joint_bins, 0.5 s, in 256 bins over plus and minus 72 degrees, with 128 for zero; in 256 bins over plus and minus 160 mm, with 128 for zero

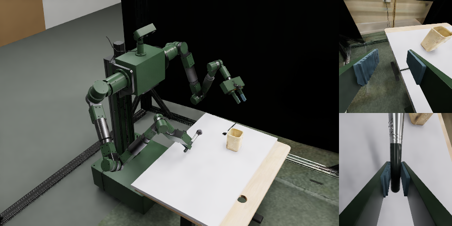R joints 142 -65 -119 -107 63 99 -33, 542 -166 85, 34 49 -81, 94 -17 29, 17. L joints -107 -83 101 -140 -15 101 -9, 608 348 154, 77 -27 -58, -29 -95 6, 50. Torso joints 543. Base. Head 0 49. Camera 1300 -1376 1285, -49 67 -56, 81 59 0

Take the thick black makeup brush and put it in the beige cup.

102 121 141 124 109 75 138 0 127 112 149 128 136 116 134 143 128 128 128 128 128 128
